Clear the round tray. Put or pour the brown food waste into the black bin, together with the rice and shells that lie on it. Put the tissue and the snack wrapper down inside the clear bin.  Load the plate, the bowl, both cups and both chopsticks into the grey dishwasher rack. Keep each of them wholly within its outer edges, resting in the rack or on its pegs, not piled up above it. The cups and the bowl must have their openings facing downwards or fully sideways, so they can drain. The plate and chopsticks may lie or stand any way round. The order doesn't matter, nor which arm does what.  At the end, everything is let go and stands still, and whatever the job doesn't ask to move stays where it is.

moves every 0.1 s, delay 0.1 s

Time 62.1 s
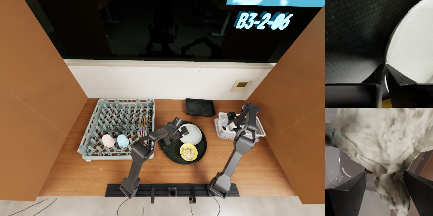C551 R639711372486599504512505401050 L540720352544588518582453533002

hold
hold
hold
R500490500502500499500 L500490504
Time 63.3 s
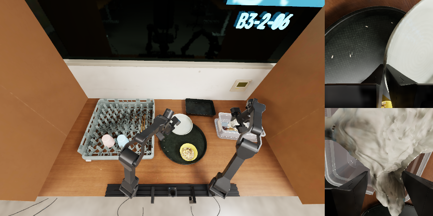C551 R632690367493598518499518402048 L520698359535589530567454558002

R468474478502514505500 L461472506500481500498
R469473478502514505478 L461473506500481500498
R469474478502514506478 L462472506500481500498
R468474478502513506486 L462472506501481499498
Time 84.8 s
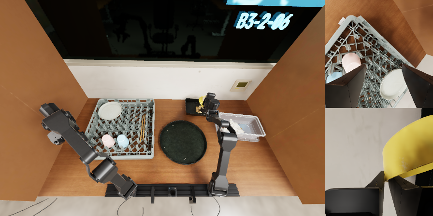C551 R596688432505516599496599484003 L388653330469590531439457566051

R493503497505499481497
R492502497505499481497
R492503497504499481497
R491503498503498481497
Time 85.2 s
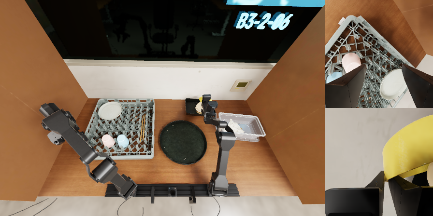C551 R593688432506508599523597491003 L388653330469590531439457566051

R492503498502498481497
R492504498502499481497
R495503498501499489497
R497503499500499496497
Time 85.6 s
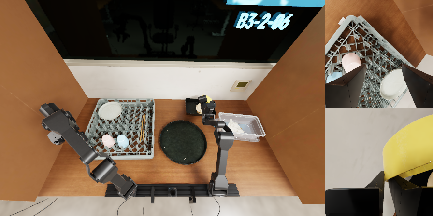C551 R590689431504505600546588494003 L388653330469590531439457566051

R501490499
R501477499
R500469499498499494497
R499467500496497488497
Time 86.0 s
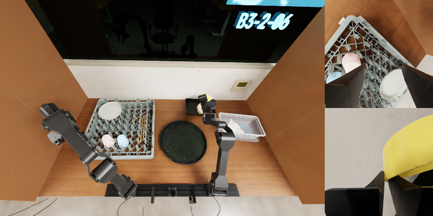C551 R590681431504506600547588493003 L388653330469590531439457566051

R500470499494495484497
R501471499494494483497
R500483499496497489497
R500495500499499496497
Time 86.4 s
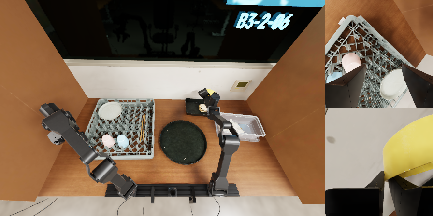C551 R591669431498513599566575491003 L388653330469590531439457566051

R499502500
R500503500
R500503500
R500502500
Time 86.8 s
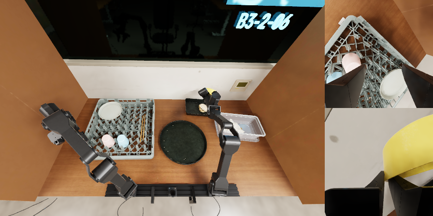C551 R590670431499513599565575491003 L388653330469590531439457566051

hold
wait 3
R492501500499498499497
R468504501498493496497
R435507499497485490497
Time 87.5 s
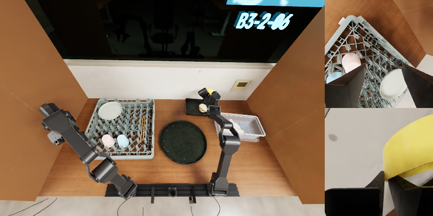C551 R586671431496515599566574492003 L388653330469590531439457566051

R402510494498477485497
R378512483498471482497
R363513469500466480497
R354515452502462478497
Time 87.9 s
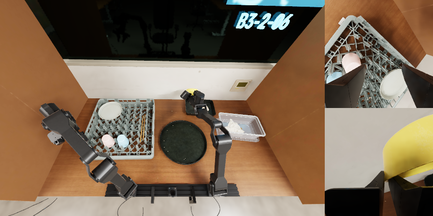C551 R540675427463523590580557518003 L388653330469590531439457566051

R352516435505460478497
R358515418507459479497
R371514406509460481497
R389513401510461484497
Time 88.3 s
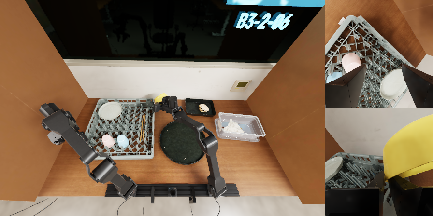C551 R481681398427534559568531566003 L388653330469590531439457566051

R410512404510465488497
R431509415509471491497
R452507433507478494497
R474504460505487496497
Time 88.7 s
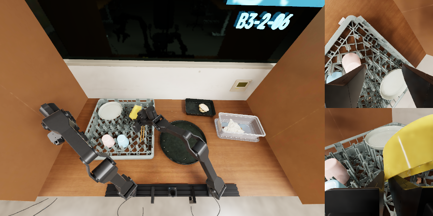C551 R450685365413541528537514592003 L388653330469590531439457566051

R491501485502495499497
hold
hold
hold
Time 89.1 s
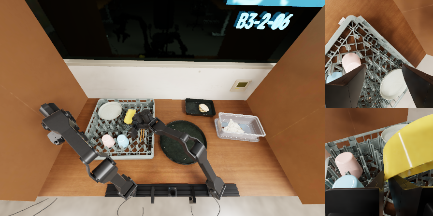C551 R447685362412541525533512594003 L388653330469590531439457566051

hold
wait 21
R500504500
R500509501
R500512501
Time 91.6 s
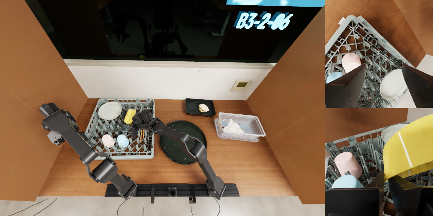C551 R447686362412541525533512594003 L388653330469590531439457566051

R500512500
R500511500
R500511500
R500512500
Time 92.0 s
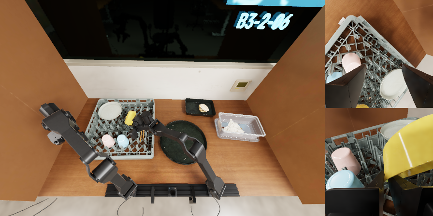C551 R447691362412541525533512594003 L388653330469590531439457566051

R500512500
R500511500
R500512500
R500512500
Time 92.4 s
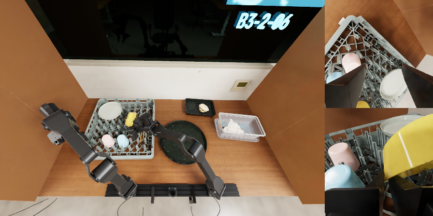C551 R447695362412541525533512594003 L388653330469590531439457566051

R500512500
R500507500500500499515
R500503500500500499515
R499500500500500500513
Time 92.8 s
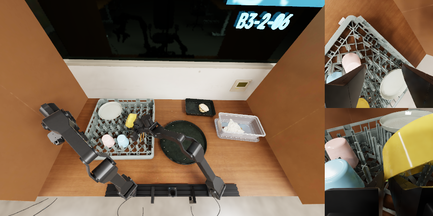C551 R447698362413542525533512594021 L388653330469590531439457566051

hold
hold
hold
hold
R508493497
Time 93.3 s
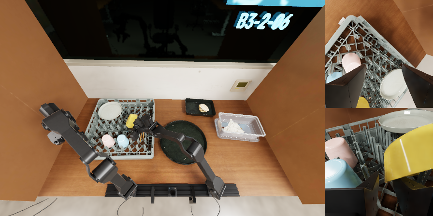C551 R448698362413542525533512594018 L388653330469590531439457566051

R516485495500501500500
R528474495500503500532
R533465493500503500532
R534459494500503500518
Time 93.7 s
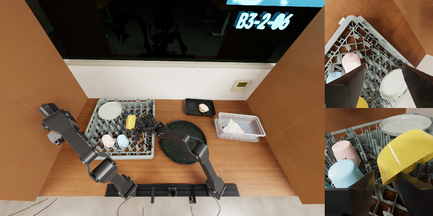C551 R456689359413541527535512593052 L388653330469590531439457566051

R532456494500503500500
R531456493500503500500
R531456493500503500500
R519474496
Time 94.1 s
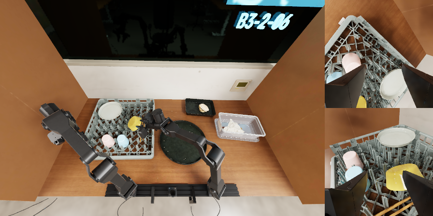C551 R467672356414541531538512592050 L388653330469590531439457566051

R507493500
R501502501
R501503501
hold
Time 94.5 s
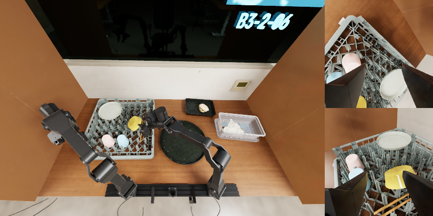C551 R470668356414541532539512591050 L388653330469590531439457566051

hold
hold
hold
hold
